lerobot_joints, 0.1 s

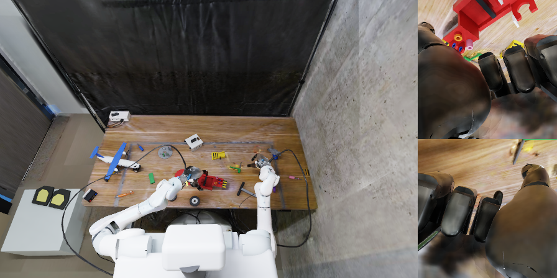R joints -59 -16 11 -120 -60 -31 53, 542 -330 113, 18 42 -89, -73 66 17, 42, tips -30 -136 240, -29 -189 242, -7 -144 142, 13 -146 138, 32 -150 128. L joints 41 52 49 -144 42 33 -40, 397 -23 152, -7 -31 -95, 97 -26 1, 82, tips -44 123 234, -45 220 234, -12 152 144, 5 158 133, 24 162 123. Camera -106 -29 1373, 55 -2 -83, -2 -100 2
{"right_j1.pos": -59.4, "right_j2.pos": -16.4, "right_j3.pos": 11.2, "right_j4.pos": -119.7, "right_j5.pos": -60.2, "right_j6.pos": -30.8, "right_j7.pos": 53.2, "right_grip.pos": 44, "right_thumb_x.pos": -30.3, "right_thumb_y.pos": -135.5, "right_thumb_z.pos": 240.2, "right_index_x.pos": -29.1, "right_index_y.pos": -189.3, "right_index_z.pos": 241.9, "right_middle_x.pos": -7.4, "right_middle_y.pos": -144.1, "right_middle_z.pos": 141.9, "right_ring_x.pos": 12.5, "right_ring_y.pos": -146.0, "right_ring_z.pos": 137.6, "right_little_x.pos": 32.2, "right_little_y.pos": -149.7, "right_little_z.pos": 128.0, "left_j1.pos": 41.5, "left_j2.pos": 51.7, "left_j3.pos": 48.5, "left_j4.pos": -144.2, "left_j5.pos": 41.6, "left_j6.pos": 33.1, "left_j7.pos": -39.8, "left_grip.pos": 87, "left_thumb_x.pos": -43.6, "left_thumb_y.pos": 123.2, "left_thumb_z.pos": 233.6, "left_index_x.pos": -45.2, "left_index_y.pos": 219.9, "left_index_z.pos": 233.9, "left_middle_x.pos": -12.2, "left_middle_y.pos": 152.3, "left_middle_z.pos": 144.0, "left_ring_x.pos": 5.3, "left_ring_y.pos": 158.4, "left_ring_z.pos": 133.0, "left_little_x.pos": 24.1, "left_little_y.pos": 162.5, "left_little_z.pos": 123.1}

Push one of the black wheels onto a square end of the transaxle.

{"right_j1.pos": -52.9, "right_j2.pos": -19.2, "right_j3.pos": 7.1, "right_j4.pos": -114.0, "right_j5.pos": -66.2, "right_j6.pos": -34.4, "right_j7.pos": 56.3, "right_grip.pos": 45, "right_thumb_x.pos": -30.3, "right_thumb_y.pos": -135.5, "right_thumb_z.pos": 240.2, "right_index_x.pos": -29.1, "right_index_y.pos": -189.3, "right_index_z.pos": 241.9, "right_middle_x.pos": -7.4, "right_middle_y.pos": -144.1, "right_middle_z.pos": 141.9, "right_ring_x.pos": 12.5, "right_ring_y.pos": -146.0, "right_ring_z.pos": 137.6, "right_little_x.pos": 32.1, "right_little_y.pos": -149.7, "right_little_z.pos": 128.0, "left_j1.pos": 46.6, "left_j2.pos": 57.8, "left_j3.pos": 46.2, "left_j4.pos": -148.0, "left_j5.pos": 40.9, "left_j6.pos": 32.9, "left_j7.pos": -36.8, "left_grip.pos": 89, "left_thumb_x.pos": -43.5, "left_thumb_y.pos": 123.7, "left_thumb_z.pos": 233.7, "left_index_x.pos": -45.0, "left_index_y.pos": 219.3, "left_index_z.pos": 234.0, "left_middle_x.pos": -12.2, "left_middle_y.pos": 152.3, "left_middle_z.pos": 144.0, "left_ring_x.pos": 5.3, "left_ring_y.pos": 158.4, "left_ring_z.pos": 133.0, "left_little_x.pos": 24.1, "left_little_y.pos": 162.5, "left_little_z.pos": 123.1}
